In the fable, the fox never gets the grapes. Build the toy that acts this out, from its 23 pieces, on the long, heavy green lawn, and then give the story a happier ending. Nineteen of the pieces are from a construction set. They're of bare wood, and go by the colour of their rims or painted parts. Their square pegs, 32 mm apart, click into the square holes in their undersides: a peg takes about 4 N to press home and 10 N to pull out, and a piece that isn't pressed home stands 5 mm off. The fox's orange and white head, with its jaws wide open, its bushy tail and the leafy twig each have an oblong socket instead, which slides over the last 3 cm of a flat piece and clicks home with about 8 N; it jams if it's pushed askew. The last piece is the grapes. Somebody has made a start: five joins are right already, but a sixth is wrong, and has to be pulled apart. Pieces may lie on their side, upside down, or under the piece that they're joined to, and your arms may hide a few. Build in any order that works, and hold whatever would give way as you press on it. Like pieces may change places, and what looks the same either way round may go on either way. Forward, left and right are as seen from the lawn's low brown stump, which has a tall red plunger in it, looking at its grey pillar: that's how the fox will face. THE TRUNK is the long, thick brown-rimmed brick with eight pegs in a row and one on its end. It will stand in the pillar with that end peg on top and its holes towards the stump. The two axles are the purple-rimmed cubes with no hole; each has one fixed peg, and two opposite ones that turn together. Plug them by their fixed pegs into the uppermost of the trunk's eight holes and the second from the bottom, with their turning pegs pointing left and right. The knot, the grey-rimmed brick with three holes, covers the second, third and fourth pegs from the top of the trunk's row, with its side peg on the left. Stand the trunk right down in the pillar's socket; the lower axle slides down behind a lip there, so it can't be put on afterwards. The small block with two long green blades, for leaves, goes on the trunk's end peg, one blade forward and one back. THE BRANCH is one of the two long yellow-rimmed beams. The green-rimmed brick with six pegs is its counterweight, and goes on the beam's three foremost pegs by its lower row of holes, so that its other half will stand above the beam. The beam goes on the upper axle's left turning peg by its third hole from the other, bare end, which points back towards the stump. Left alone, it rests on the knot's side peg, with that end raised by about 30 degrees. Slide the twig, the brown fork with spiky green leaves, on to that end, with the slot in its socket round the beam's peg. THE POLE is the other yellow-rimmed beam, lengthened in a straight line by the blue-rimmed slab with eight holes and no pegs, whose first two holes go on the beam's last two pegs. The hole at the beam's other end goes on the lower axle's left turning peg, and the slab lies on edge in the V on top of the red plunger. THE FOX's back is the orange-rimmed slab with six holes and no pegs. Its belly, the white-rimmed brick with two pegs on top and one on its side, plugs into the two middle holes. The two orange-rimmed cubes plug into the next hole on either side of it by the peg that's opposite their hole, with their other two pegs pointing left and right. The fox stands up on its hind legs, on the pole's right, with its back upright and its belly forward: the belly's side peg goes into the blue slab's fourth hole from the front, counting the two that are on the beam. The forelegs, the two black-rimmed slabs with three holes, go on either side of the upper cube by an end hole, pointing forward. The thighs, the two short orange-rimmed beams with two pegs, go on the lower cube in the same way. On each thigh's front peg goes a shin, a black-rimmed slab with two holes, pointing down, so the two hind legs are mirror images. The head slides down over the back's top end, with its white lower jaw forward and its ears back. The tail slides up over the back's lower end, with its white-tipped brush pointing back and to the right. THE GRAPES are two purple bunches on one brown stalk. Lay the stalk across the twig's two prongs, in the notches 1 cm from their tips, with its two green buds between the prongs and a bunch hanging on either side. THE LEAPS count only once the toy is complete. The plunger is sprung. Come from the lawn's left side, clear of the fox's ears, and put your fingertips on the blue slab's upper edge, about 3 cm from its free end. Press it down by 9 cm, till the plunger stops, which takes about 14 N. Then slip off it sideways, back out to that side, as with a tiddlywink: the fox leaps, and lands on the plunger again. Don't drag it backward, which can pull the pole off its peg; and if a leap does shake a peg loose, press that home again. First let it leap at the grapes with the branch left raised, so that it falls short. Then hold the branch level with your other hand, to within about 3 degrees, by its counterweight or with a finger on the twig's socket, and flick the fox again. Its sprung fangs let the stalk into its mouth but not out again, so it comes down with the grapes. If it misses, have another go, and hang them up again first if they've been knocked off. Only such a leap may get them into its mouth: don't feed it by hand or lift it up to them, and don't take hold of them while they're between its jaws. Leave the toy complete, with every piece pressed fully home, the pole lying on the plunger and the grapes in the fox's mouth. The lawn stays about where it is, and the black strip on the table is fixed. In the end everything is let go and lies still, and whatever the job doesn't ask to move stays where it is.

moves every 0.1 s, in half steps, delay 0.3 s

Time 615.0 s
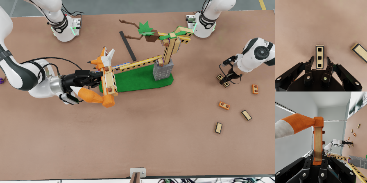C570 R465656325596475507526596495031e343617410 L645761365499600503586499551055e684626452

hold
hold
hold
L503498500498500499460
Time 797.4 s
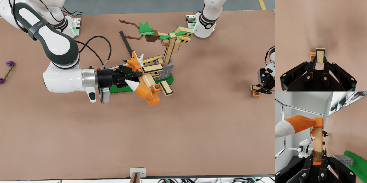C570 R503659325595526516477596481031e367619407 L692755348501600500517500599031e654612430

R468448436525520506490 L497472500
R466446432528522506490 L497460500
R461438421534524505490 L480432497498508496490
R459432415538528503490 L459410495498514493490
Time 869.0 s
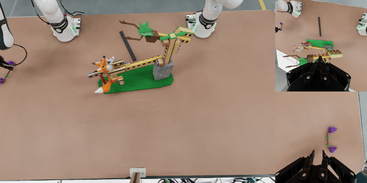C570 R287734378477596515409473532033e350596449 L537632404479596483593525527001e642598487

R448568509497492508500 L458524416506510499500
R460562507499494504500 L461516431504508498500
R471560506 L461518439504508498500
R476554502e453522465 L461518446503510500500
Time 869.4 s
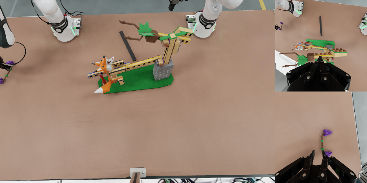C570 R278739380470595510410468528033e345597447 L534637394478597488593525528001e637596481

R478550499502498501500e458520466 L461518451501510498500
R480546497 L466516455501510498500
R485544496 L470510463500510497500
R489538494 L471508468498510499500
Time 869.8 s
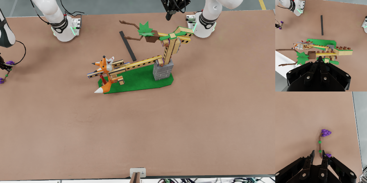C570 R274744381469595508410468528033e340599445 L531642386477597491592525529001e632595476

R491534496 L470506473498510499500
R492530497 L471508476498510499500
R492530497 L471510478500510497500
R492530497 L471512478498510496500
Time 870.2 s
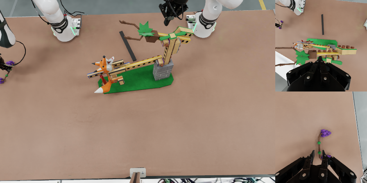C570 R273746381468595508410467528033e338600443 L530645383476597492592525529001e630595473

R492530497 L471512478498510496500
R494530498 L474506481497510498500
R494530498 L478502483497510498500
R494528498 L479498484497510498500
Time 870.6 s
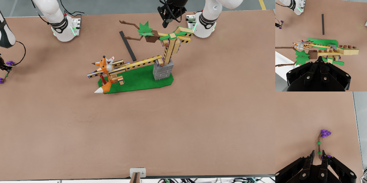C570 R273746381468595508410467528033e338600443 L528647382476597492592525530001e629594472

R494524498 L481498486497510498500
R494522498 L482498487498510499500
R496520499 L481498488500510497500
R497520500 L482498487498510496500
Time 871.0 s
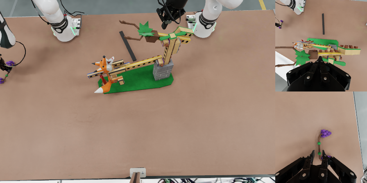C570 R273747381468594508410467528033e337600443 L528648381476597492592525530001e628594472

R497520500 L482498487498510496500
R497520500 L482498487498510496500
R497520500 L482498487498510496500
R497520500 L482498487498510496500
R498518499 L482498487498510496500
R497514498 L484498488498508496500
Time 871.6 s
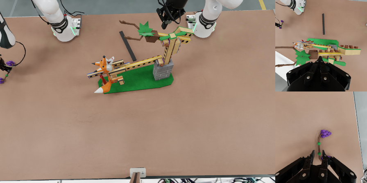C570 R273748381468594508410467528033e337601442 L528648381476597492592525530001e628594472

R497508498 L486498492500506497500
L492498497
hold
L502496504
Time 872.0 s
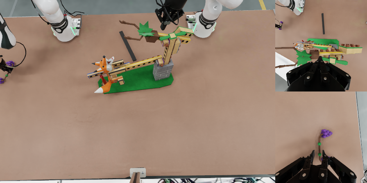C570 R273750381468594509410467527033e335601441 L526648380476597492593525527001e627594471

L502496507
L502496507
L502498507
L502498507
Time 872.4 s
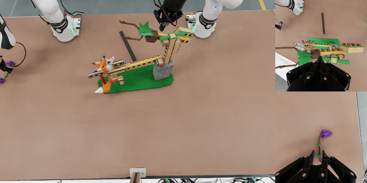C570 R272750381468594509409467526033e335602441 L525648379476597492593525526001e625594470

L502498507
L502498507
L504498505
L502498504
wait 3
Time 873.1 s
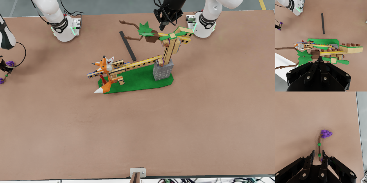C570 R272750381468594509409467526033e335602441 L525647379477597492594524525001e625594470

hold
R496506502496498499500
R490514503491498498500
R494516505494498498500
R496524509
R498528509
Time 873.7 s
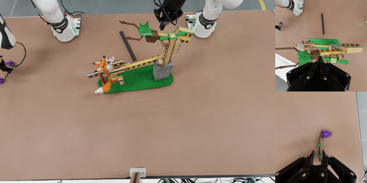C570 R272750381468594509409467526033e335602441 L525647379477597493594524525001e625594470

R499530504498500496500
R498528503
R493528502
R492528501
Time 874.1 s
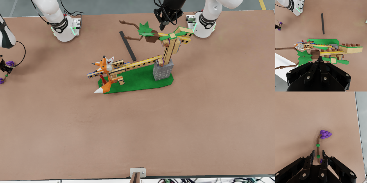C570 R270752381467594506409467526033e333602440 L525647379477597493594524525001e625594470

R491524498
R494518498
R495514496
R495510496
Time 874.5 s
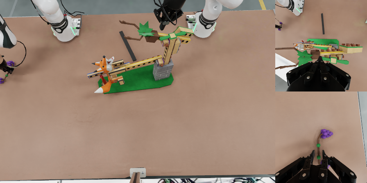C570 R270755382468595505409468526033e331603439 L525647379477597493594524525001e625594470

R497508498
R497506498
R497508498
R497508498
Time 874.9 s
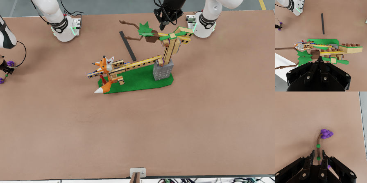C570 R270756382468595505409468526033e330604438 L525647379477597493594524525001e625594470

R497508498
R497508498
R498508499
R498508499
R498506499
R497504500
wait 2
R497502500498500499467
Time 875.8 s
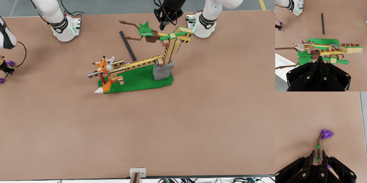C570 R270757382469595505409468526033e329604438 L525647379477597493594524525001e625594470

R497502500498500499467
R499502502500500500469
R499502502500500500485
R499502502500500500493
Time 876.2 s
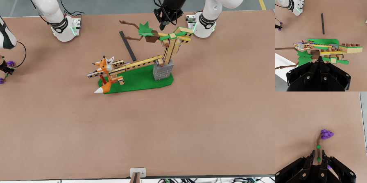C570 R270757381469595505409469526023e329605438 L525647379477597493594524525001e625594470

R499500502500500500493
R499500502500500500493
hold
hold
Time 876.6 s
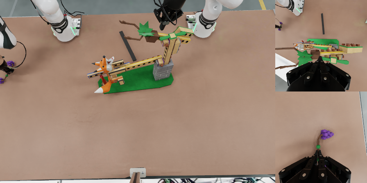C570 R269757382469595505409468526007e330604438 L525647379477597493594524525001e625594470

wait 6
R507454500
R518408499498502499493
R544380498
R567364507499502502493
R591366518
R605374526500502500494
R611382528
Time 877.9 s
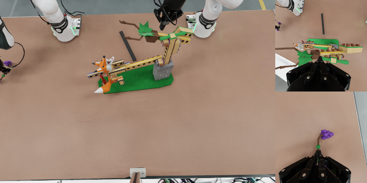C570 R270749378470595503409470529007e334602442 L525647379477597493594524525001e625594470

R614384525498502499494
R617384520
R621384518496500495494
R625382516495500494494
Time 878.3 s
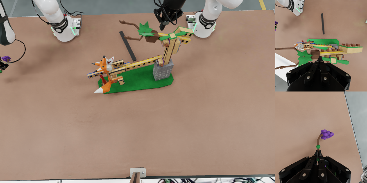C570 R281731377469595502410470532007e352596453 L525647379477597493594524525001e625594470

R629380514493500492494
R630382512493498490494
R633384512493498490494
R634386510492496487494
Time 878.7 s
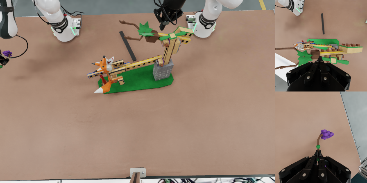C570 R296715377470595501411471535007e368595466 L525647379477597493594524525001e625594470

R635386506491496486494
R640390502490496483494
R647396500490496480494e518536593
R656404499491496478494e506532582
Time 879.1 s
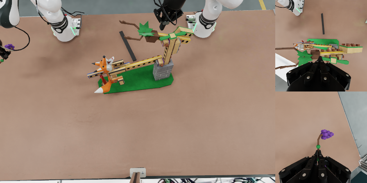C570 R311698377472596499411474537007e379598482 L525647379477597493594524525001e625594470

R661412498490496477494
R664416497489494474494
R663418499490494473494
R664420500492492471494
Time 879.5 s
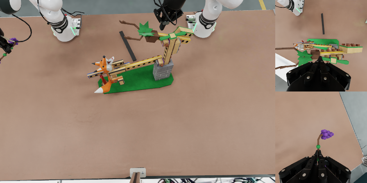C570 R329683376477597494410481538007e382602493 L525647379477597493594524525001e625594470

R666418501493492470494
R666418501493490470494
R668418503494488468494
R666418504495486466494
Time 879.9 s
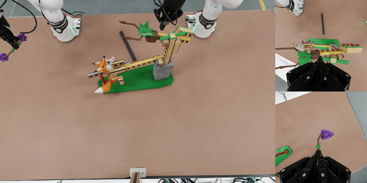C570 R349671374487599489408492538007e382605500 L525647379477597493594524525001e625594470

R668416505493484465494
R667416507495484464494
R667416507497482463494
R667416507499480462494e463486490
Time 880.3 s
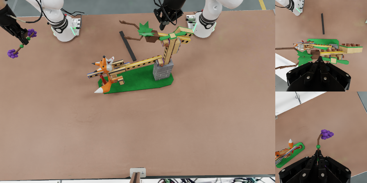C570 R369660372499599485407505536007e380606502 L525647379477597493594524525001e625594470

R669416504500478463494e460480480
R629440504503482470494
R629440504504480468494
R636436504506478465494
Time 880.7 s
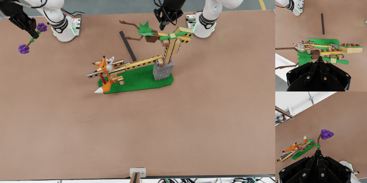C570 R389648371514597480407519530007e377605502 L525647379477597493594524525001e625594470

R641432505505476464494
R638430508505476466494
R632434511506476469494
R602450514506480475494
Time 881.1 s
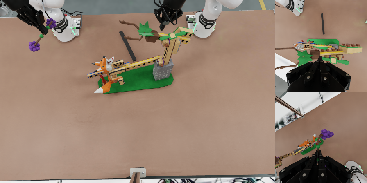C570 R404640370526594480408531524007e374603500 L525647379477597493594524525001e625594470

R602454514506480475494
R609454514506478472494
R621450515506476469494
R601458515505478474494
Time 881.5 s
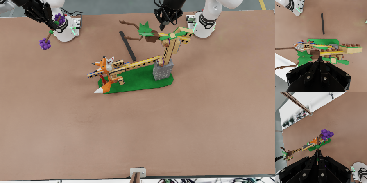C570 R417633368537591482410540518007e372601495 L525647379477597493594524525001e625594470

R605462513505478474494
R612464511504476471494
R626464509504472468494
R606468509503476472494
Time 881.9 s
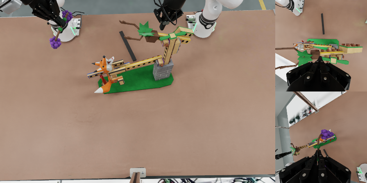C570 R428628368546588486413548514007e370599491 L525647379477597493594524525001e625594470

R607470507502474471494
R611468508501472468494
R623468509501468466494
R602472511499472472494
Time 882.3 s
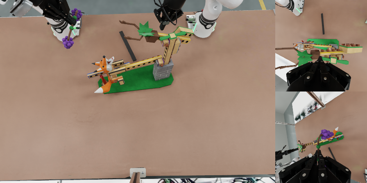C570 R440626367555583491418556510007e369597486 L525647380477597493594524525001e625594470

R604472510500472470494
R612468511501470468494
R623466512501468466494
R602470511502472471494
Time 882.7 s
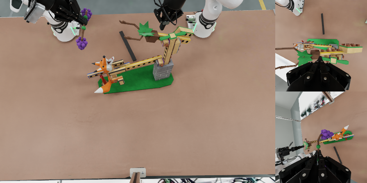C570 R452625367564577497423564503007e369596480 L525647380477597493594524525001e625594470

R604470510503472470494
R607468510501470468494
R610468512502470467494
R593470512502474471494
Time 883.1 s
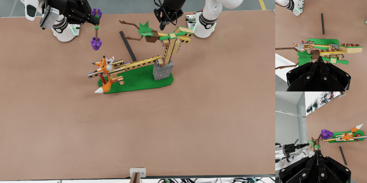C570 R464624366571570504430571498007e368595473 L525647380477597493594524525001e625594470

R583480512502476474494
R572486514501478476494
R566488515500480477494
R562488517498482479494
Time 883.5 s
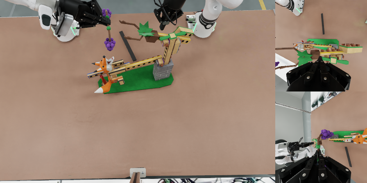C570 R474624365577563513437578493007e369595464 L525647380477597493594524525001e625594470

R557486517498484479494
R553482519498486479494
R550482520499488482494
R548482519499488482494
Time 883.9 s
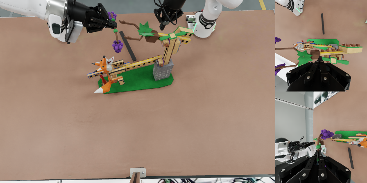C570 R480627364579559518441580490007e369595459 L525647380477597493594524525001e625594470

R547482520499488482494
R546480519499488482494
R540476517499490484494
R537474517499490484494
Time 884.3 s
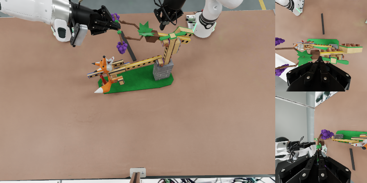C570 R483629364580557520444582489007e370595456 L525647380477597493594524525001e625594470

R534470518498490486494
R531470518498492486494
R530472520498492486494
R529472522498492486494
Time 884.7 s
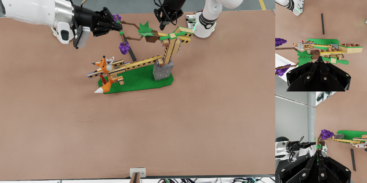C570 R484630364580556521445583489007e370595455 L525647380477597493594524525001e625594470

R529474522498492486494
R529474522498492486494
R529474522498492486494
R529474522498492486494
R529474522498492486494
R524478518498494489494
R516486512500496493494
R508492503
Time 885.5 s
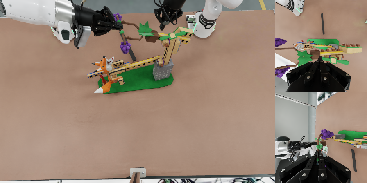C570 R486628365581554522447584488007e370595455 L525647380477597493594524525001e625594470

R503494500
R501494498
R501494498
R501494498
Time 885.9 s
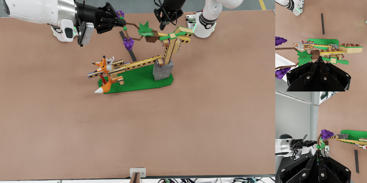C570 R488627367582552523450586487007e370595455 L525647380477597493594524525001e625594470

R501494498
R501496498
hold
hold
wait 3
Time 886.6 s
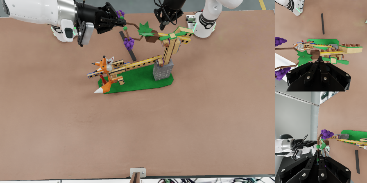C570 R488626367583551523451586487007e370595454 L525647380477597493594524525001e625594470

hold
R500508503497500500494
R500518500496502499494
R500518500
R498524499
R497528500
R497530500497504500494
R499528502
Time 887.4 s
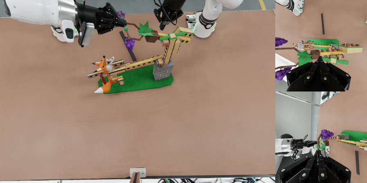C570 R489627367583551523452586485007e370595454 L525647380477597493594524525001e625594470

R498528503
R498526503
R496522502
R496516502
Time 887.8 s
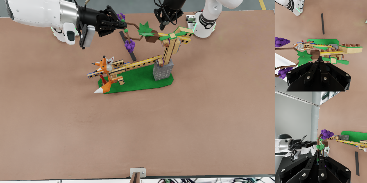C570 R489629366583550523452586485007e370595454 L525647380477597493594524525001e625594470

R496512502
R496510502
R496510502
R496508505
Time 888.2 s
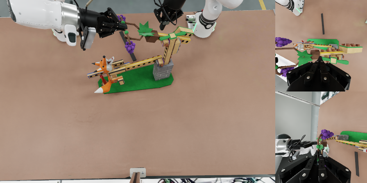C570 R489631366583550523452586485007e370595454 L525647380477597493594524525001e625594470

R495506506
R497502508
R497498508
R497498508
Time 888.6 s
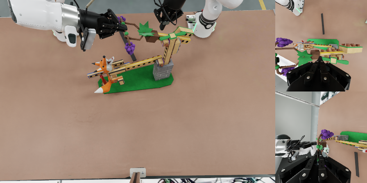C570 R489632366584550522452586485007e370595454 L525647380477597493594524525001e625594470

R497498508
R495498506
R495498506
R495498506
R495498506
R495498506
R495498506
R496498505
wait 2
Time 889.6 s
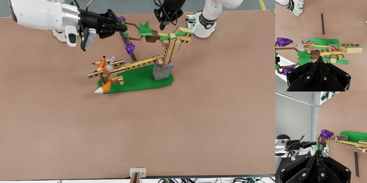C570 R489633366584551522452586485007e370595455 L525647380477597493594524525001e625594470

hold
hold
hold
hold
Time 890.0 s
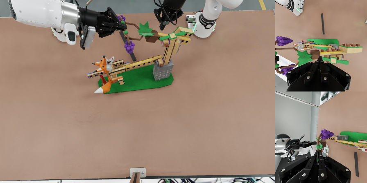C570 R488632367583551521451586484007e370595456 L525647380477597493594524525001e625594470

hold
R501502496
R499506494
R501506496
R501504496
R502502497
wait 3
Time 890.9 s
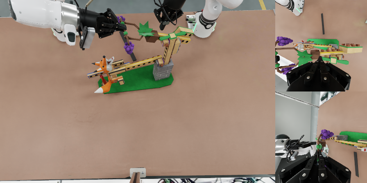C570 R488633367583551521451586485007e370595456 L525647380477597493594524525001e625594470

hold
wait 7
R501496498498500499515
R501498498498500499515
R500498500500500500515
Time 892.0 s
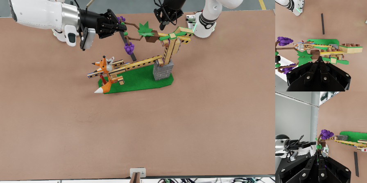C570 R488633367583551521451586485007e370595456 L525647380477597493594524525001e625594470

hold
hold
hold
hold
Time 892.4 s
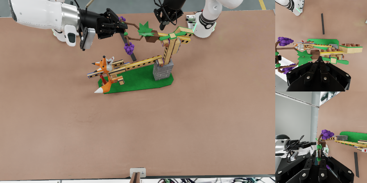C570 R488633366584551521451586485022e370595456 L525647380477597493594524525001e625594470

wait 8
R484492498
R469482494
R447478498506506502500
R429476502512510504500
R416488522521520508500
R411500543529528512500
R409514559534534515500
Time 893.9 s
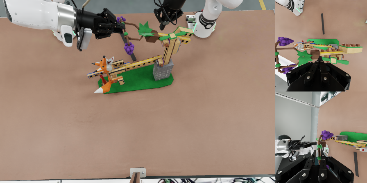C570 R485631365584550521452586486022e370595457 L525647380477597493594524525001e625594470

R407524571535538516500
R406526569536542515500
R405528567536542515500
R407530561536544515500
